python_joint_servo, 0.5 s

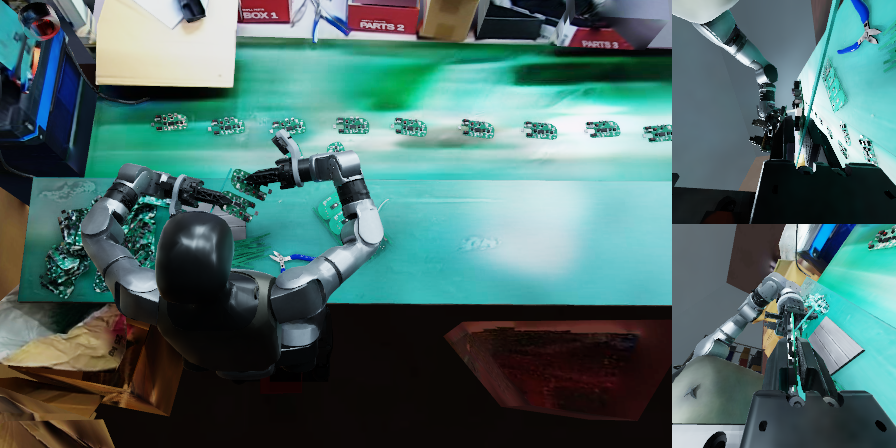R joints -57 -49 28 19 83 71 51, 273 -30 186, -7 98 -20, 50 -13 -86, 8. L joints -63 49 -60 30 91 -61 75, 235 25 144, -25 -97 0, 23 -6 -97, 7. Camera -197 -206 1360, 30 0 -95, -1 -100 0
right.servo_j([-1.002, -0.852, 0.483, 0.329, 1.450, 1.247, 0.896])
right.gripper.move(0.008)
left.servo_j([-1.099, 0.855, -1.046, 0.519, 1.596, -1.063, 1.304])
left.gripper.move(0.007)

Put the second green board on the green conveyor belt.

right.servo_j([-1.007, -0.862, 0.472, 0.333, 1.456, 1.247, 0.884])
right.gripper.move(0.000)
left.servo_j([-1.103, 0.849, -1.059, 0.543, 1.621, -1.053, 1.335])
left.gripper.move(0.000)
